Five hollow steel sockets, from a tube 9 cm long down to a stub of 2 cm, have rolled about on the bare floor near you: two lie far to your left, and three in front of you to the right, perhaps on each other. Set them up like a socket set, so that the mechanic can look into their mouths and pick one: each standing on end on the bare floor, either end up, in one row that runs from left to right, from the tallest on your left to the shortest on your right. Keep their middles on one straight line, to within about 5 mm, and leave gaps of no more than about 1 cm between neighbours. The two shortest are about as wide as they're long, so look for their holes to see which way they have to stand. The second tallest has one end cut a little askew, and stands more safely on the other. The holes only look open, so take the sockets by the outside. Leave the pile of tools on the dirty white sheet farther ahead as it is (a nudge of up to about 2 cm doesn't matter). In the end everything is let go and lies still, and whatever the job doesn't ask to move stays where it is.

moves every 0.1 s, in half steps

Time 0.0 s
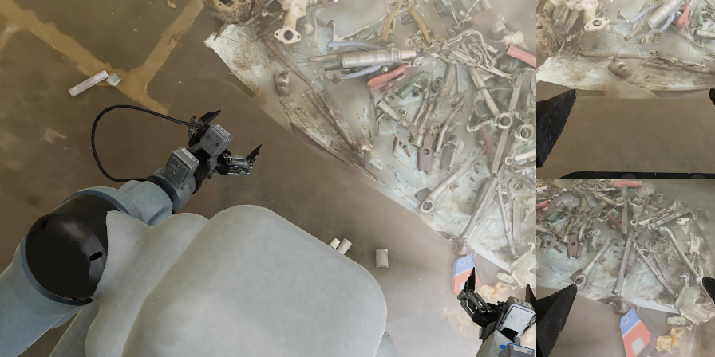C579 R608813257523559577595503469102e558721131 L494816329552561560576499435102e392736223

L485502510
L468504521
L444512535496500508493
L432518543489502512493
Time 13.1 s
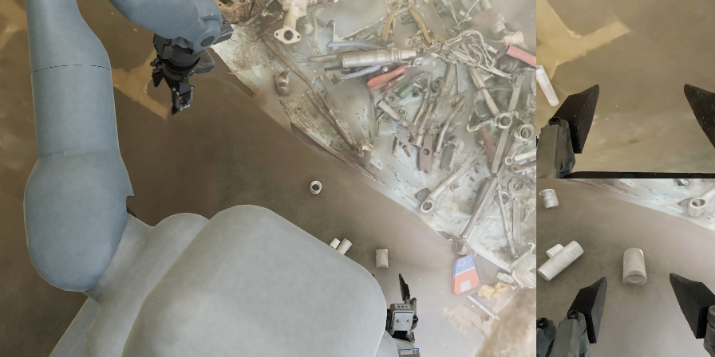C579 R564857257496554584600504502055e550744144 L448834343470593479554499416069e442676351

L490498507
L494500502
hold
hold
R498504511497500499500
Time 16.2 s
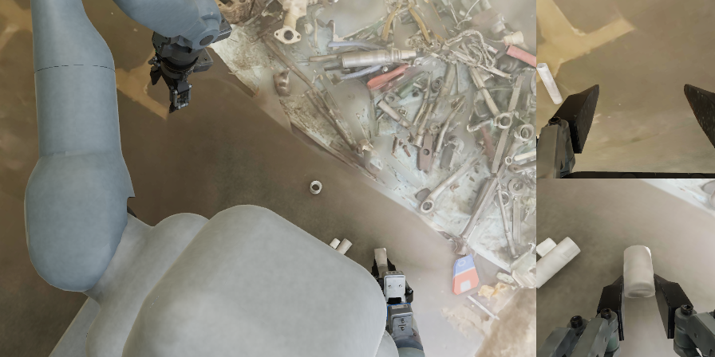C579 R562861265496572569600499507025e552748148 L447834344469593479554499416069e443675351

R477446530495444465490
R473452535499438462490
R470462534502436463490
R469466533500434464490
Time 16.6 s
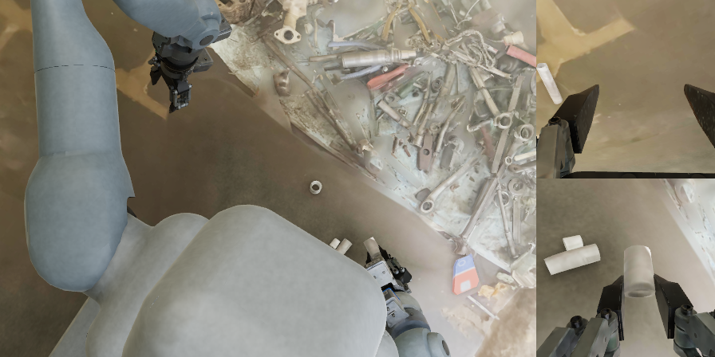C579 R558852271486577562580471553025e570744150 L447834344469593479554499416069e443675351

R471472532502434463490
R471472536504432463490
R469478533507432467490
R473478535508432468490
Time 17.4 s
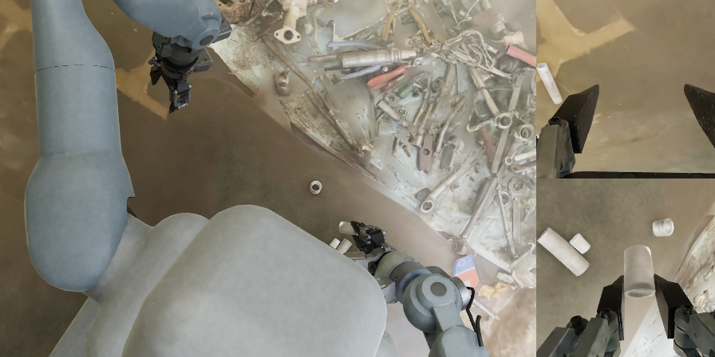C579 R547844285469582548481445581025e592745170 L447834344469593479554499416069e443675351

R478492529515432473490
R477492530518432476490
R475492531520430479490
R477494530520430479490
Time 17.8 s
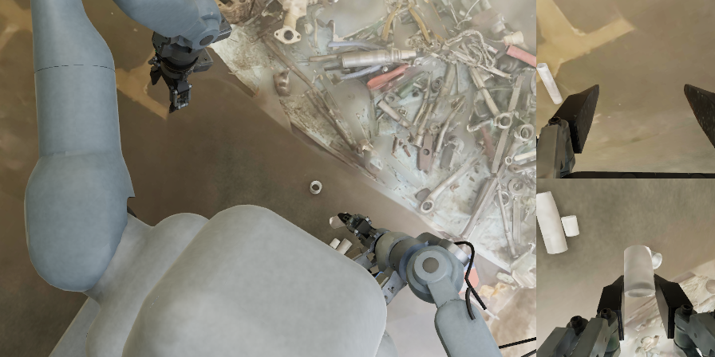C579 R541843291460583540435444552025e598747181 L447834344469593479554499416069e443675351

R478496532521432481490
R475496531523430484490
R475498531526430485490e547480591
R477500530527432487490e551468601
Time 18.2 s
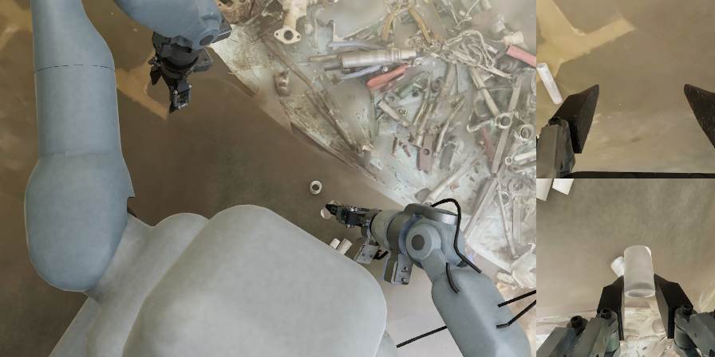C579 R534841297451581533415448502025e604746196 L447834344469593479554499416069e443675351

R479502526527430487490
R478504529528430488490
R475504531530432492490
R477506530532432493490e516470603
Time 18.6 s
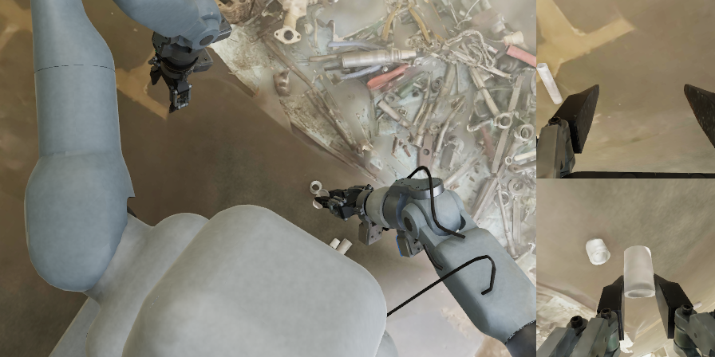C579 R528841302444579525421458455025e609742213 L447834344469593479554499416069e443675351

R478510529533432495490e508472601
R480512531533432495490
R478516532535436498490
R475518534536436500490
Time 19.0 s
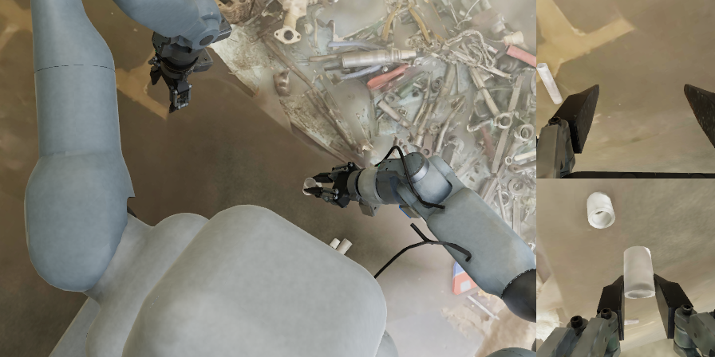C579 R521843307435574513459479411025e607738234 L447834344469593479554499416069e443675351

R480530531534440501490
R479536533534444504490
R491544523523464502490e460494577
R502548513512482499490e466492564
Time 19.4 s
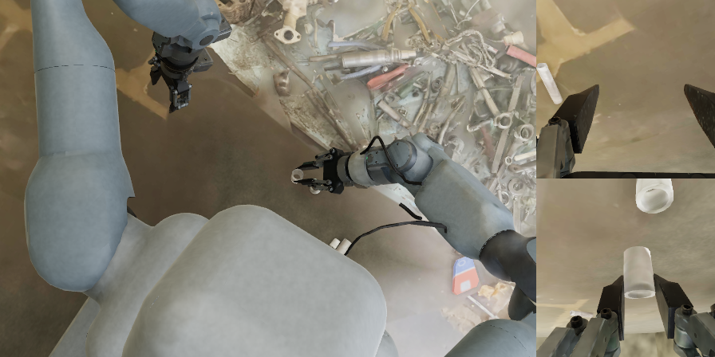C579 R515849312429570506491499400025e599739248 L447834344469593479554499416069e443675351

R514538503503490498490
R512524499
R503508501
R497504495e500494507
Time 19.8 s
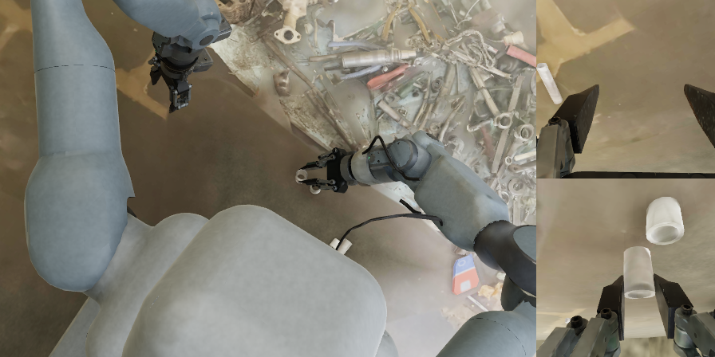C579 R517854312430571504493499400025e597739252 L447834344469593479554499416069e443675351

R495500496e501492509
hold
hold
R497498502
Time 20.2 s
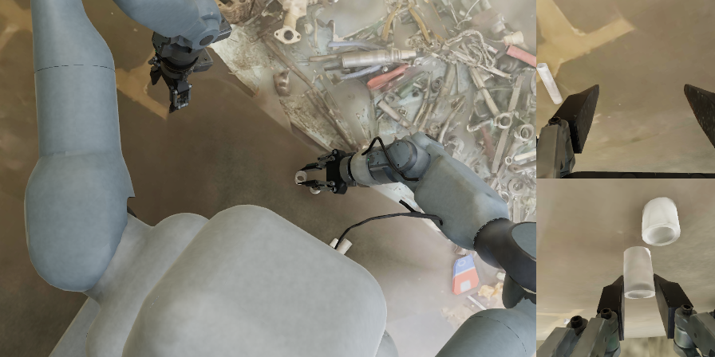C579 R517854312430571504494499400025e597738253 L447834344469593479554499416069e443675351

R497498502
hold
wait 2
R506504498500500500506
R512508497
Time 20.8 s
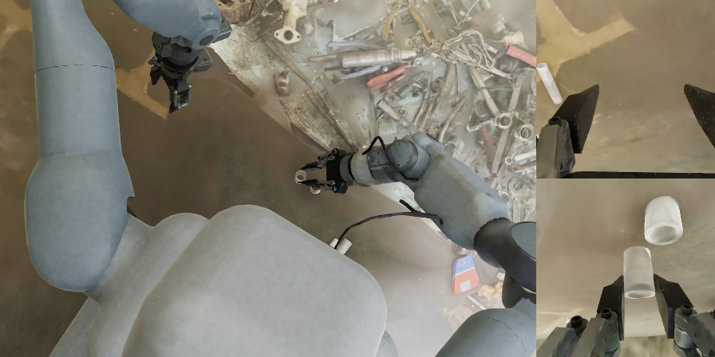C579 R518854312430571504494500400025e596738254 L447834344469593479554499416069e443675351

R513510494
R509510492e502490511
R506512491e497490514
R507514496
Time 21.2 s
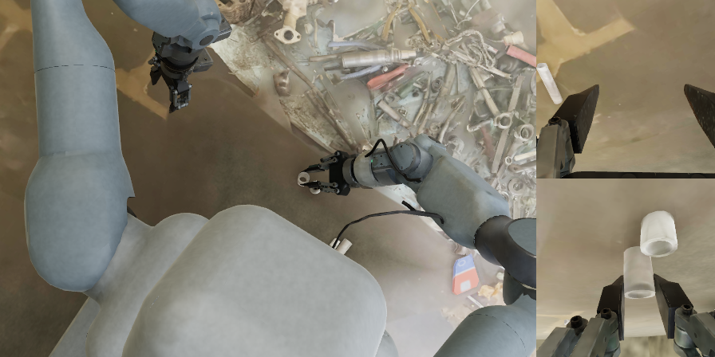C579 R519856311430571504494499400025e596737255 L447834344469593479554499416069e443675351

R504512499
R502510499
R499510496
R499506496500500500516
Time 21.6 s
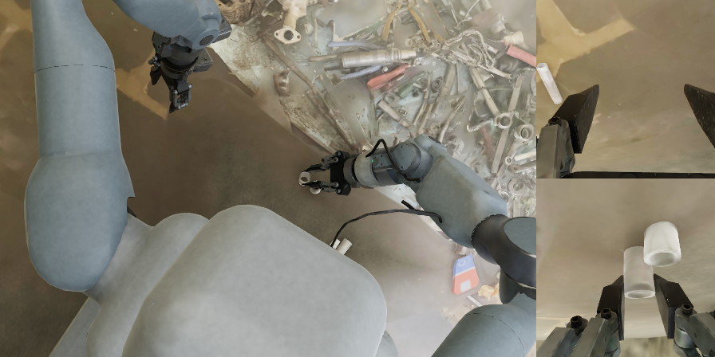C579 R520857312430571504493500400025e595738255 L447834344469593479554499416069e443675351

R499504496500500500516
R499502496500500500512
R498502494e499494506
R498502494e499494506
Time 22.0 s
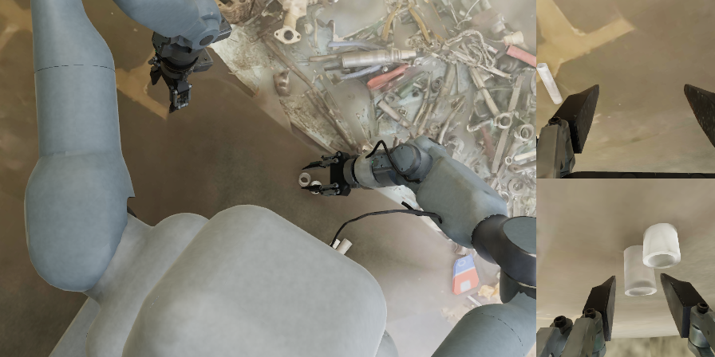C579 R520858311430571505493500400040e595737256 L447834344469593479554499416069e443675351

R499502496
hold
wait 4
R508484497
R515466497
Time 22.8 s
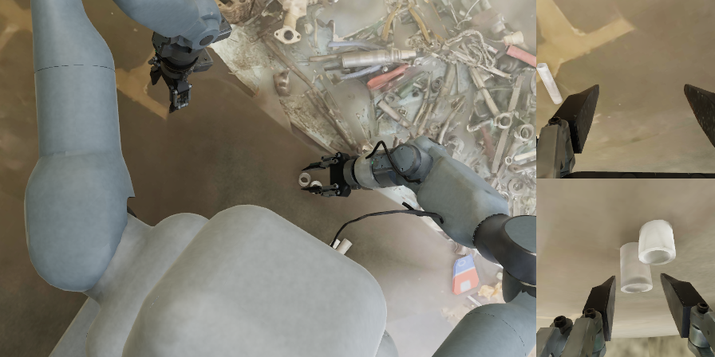C579 R519857311430571504494500400040e596737256 L447834344469593479554499416069e443675351

R527448494496510498500
R528436488494520499500
R526432478491540497505
R523432470487558494505
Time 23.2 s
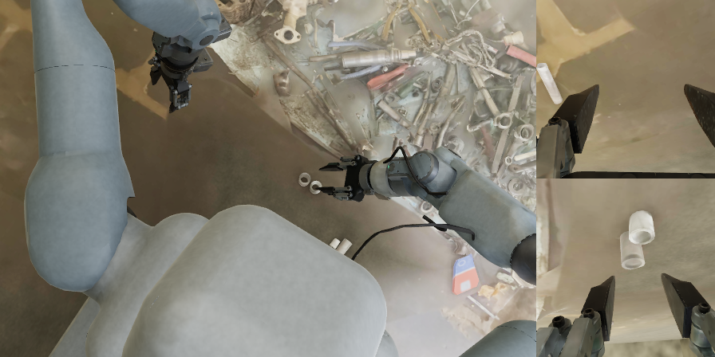C579 R528846309435575516470495405042e609727245 L447834344469593479554499416069e443675351

R513438455484566494506
R507446449483568497500
R499458441483568497505
R501468437482568495500
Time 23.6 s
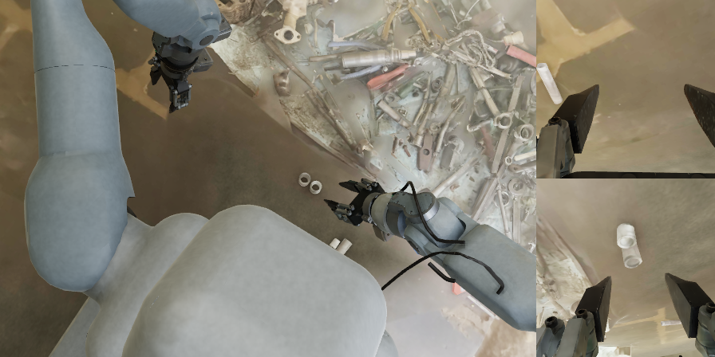C579 R534838302452581535430489429047e618724225 L447834344469593479554499416069e443675351

R493476435483568497500
R494484437482568495500
R491496433482568495505
R492500438482570495505
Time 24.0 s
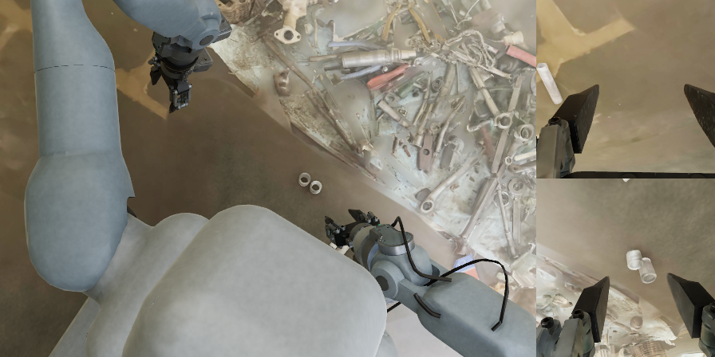C579 R537837290481588543402488482052e615732209 L447834344469593479554499416069e443675351

R493510435482570495500
R493514440482570495500
R493524440482570495500e438576465
R494532441484568494500e430576468
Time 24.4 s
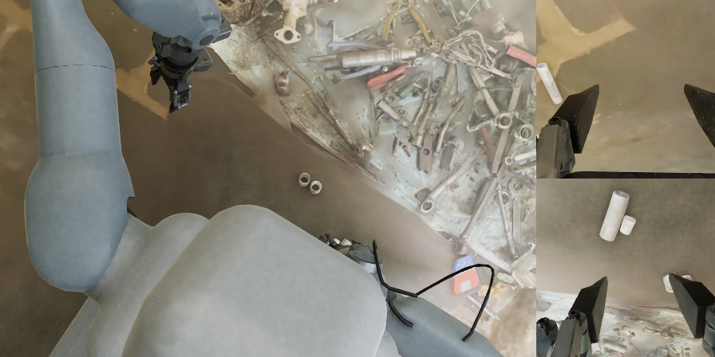C579 R538841278507593535406495533054e606745202 L447834344469593479554499416069e443675351

R495546446483562497500
R499556452485556496500
R505554472489538495500
R502550482494520499500
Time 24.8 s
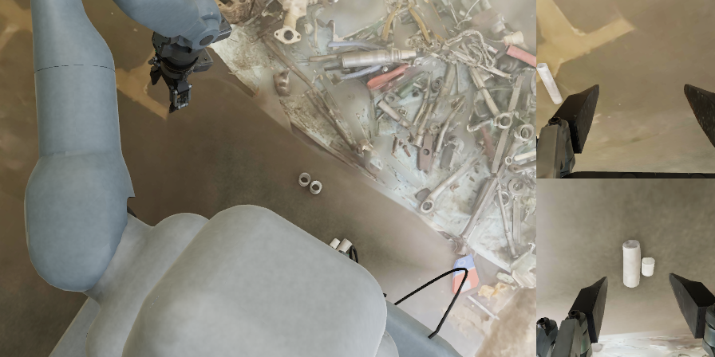C579 R538851271519596522422501562054e595755200 L447834344469593479554499416069e443675351

R508534494499508498500
R505520497
R501508502
hold
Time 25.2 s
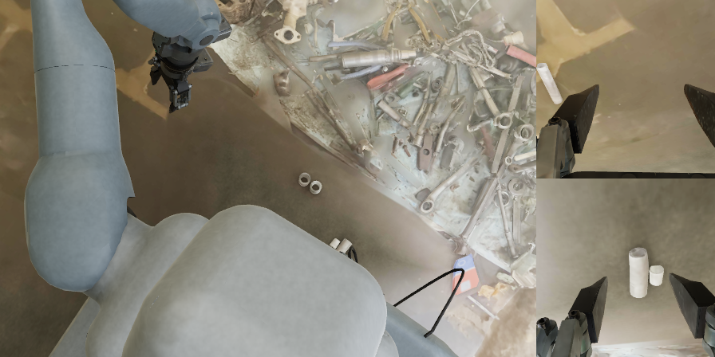C579 R539854270520596522423501564054e593756200 L447834344469593479554499416069e443675351

hold
hold
R498514501500500500484
R498526501500502500484
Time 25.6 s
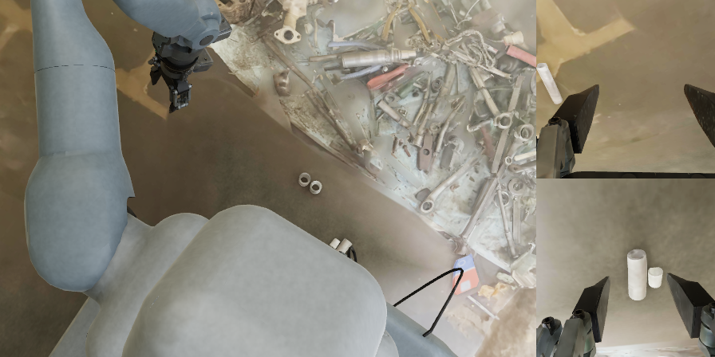C579 R539856270520596522423501564045e593756200 L447834344469593479554499416069e443675351

R500528500500502500488
R503524501
R503520501
R501516502
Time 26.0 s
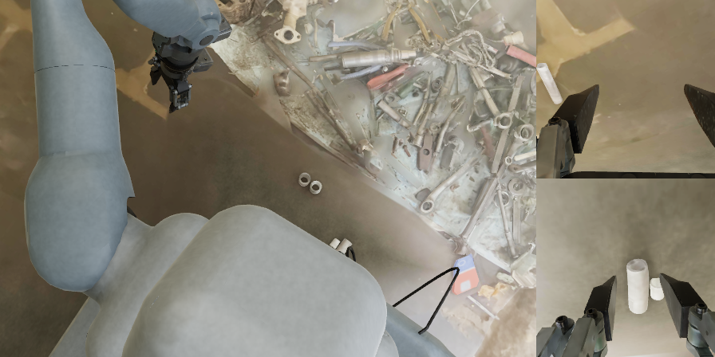C579 R539860271520596522424501565038e591758201 L447834344469593479554499416069e443675351

R500516500
R500514500
R502512499
R502510499
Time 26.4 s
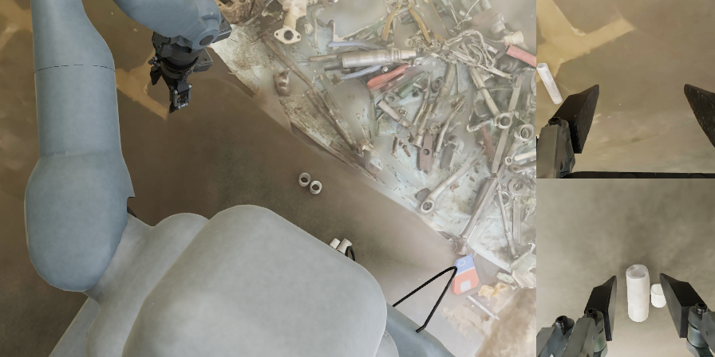C579 R539862271520596522424501565038e591758201 L447834344469593479554499416069e443675351

R502506499499502498462
R499504498499502498462
R497502499500500500474
R502500499500500500482
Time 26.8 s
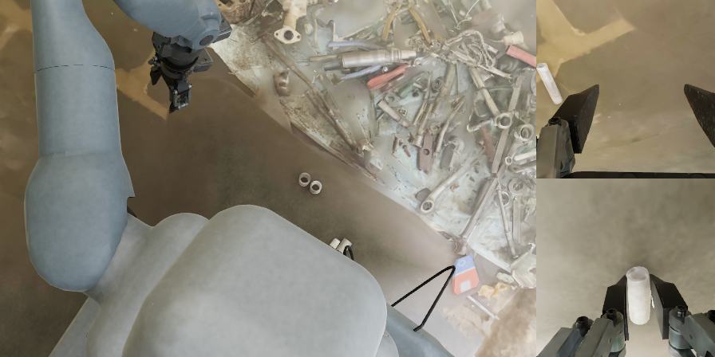C579 R539863271521596521424502565019e590759202 L447834344469593479554499416069e443675351

R502500499498500501482
R502500499498500501482
hold
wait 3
R498482501
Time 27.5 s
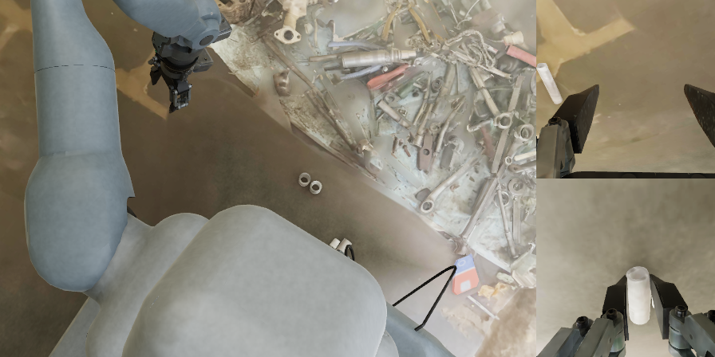C579 R539863271520596520424502565019e591758202 L447834344469593479554499416069e443675351

R498464504499500503490
R489444519501512519490
R485432532497522531490
R482430553496530544490
